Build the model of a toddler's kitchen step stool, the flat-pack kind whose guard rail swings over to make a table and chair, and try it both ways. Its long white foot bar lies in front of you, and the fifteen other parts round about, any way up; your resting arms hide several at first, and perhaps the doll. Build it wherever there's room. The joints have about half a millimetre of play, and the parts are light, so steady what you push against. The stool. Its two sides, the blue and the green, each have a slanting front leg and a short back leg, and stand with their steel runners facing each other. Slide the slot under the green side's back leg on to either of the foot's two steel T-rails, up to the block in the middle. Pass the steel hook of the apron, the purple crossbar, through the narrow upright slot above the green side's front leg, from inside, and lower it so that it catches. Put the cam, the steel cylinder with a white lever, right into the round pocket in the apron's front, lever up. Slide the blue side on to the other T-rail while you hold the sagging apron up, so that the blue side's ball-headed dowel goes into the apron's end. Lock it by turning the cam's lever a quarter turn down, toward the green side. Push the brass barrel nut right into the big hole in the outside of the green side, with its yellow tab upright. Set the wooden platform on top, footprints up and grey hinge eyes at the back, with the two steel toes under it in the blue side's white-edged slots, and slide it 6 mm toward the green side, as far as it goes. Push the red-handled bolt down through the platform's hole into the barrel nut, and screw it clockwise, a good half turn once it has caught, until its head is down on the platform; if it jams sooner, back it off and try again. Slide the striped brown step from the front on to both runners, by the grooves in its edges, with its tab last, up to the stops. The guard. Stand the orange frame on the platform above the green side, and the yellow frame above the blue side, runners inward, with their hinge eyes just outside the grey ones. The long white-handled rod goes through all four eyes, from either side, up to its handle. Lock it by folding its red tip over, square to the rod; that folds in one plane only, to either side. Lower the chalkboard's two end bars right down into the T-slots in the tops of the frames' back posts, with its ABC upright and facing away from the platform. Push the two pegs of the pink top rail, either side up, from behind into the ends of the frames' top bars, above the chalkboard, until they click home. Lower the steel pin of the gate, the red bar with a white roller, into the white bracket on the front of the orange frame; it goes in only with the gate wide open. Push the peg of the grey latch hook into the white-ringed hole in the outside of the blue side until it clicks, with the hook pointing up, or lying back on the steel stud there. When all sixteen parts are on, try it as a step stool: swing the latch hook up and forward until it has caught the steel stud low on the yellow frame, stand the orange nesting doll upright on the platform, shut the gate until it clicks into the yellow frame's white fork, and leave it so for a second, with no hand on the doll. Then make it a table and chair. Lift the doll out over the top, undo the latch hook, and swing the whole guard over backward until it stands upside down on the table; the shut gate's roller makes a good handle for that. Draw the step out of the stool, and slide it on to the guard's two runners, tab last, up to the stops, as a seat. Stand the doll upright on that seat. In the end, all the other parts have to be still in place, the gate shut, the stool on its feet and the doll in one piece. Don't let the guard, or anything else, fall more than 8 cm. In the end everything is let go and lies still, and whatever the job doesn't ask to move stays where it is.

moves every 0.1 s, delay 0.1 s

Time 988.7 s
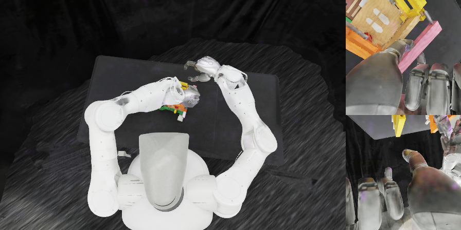C572 R517747388433574511535544417040e588729295 L522767365522576562595498469017e436684311

hold
hold
L498500500
L497500500
L498500500
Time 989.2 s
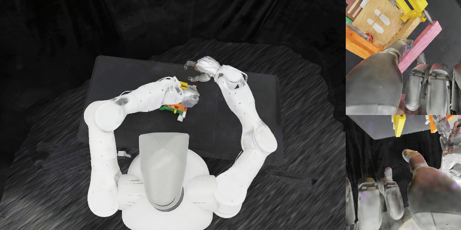C572 R517747388433574511535544417040e588729295 L521767365522576561595498468017e435684311

L499500500
L499500500
L498500500
hold
L499499501
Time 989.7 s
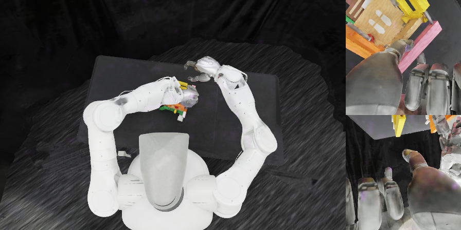C572 R517747388433574511535544417040e588729295 L520767365522576561595498468017e435684311

L499499501
L499500501
L499501501
hold
L498501500
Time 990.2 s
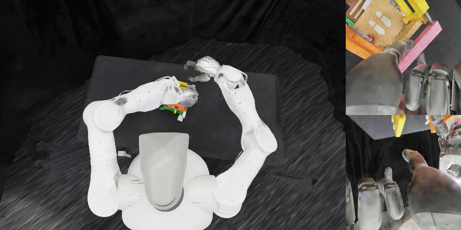C572 R517747388433574511535544417040e588729295 L520767365522576562595498469017e434684311

L498501500
L498500500
hold
hold
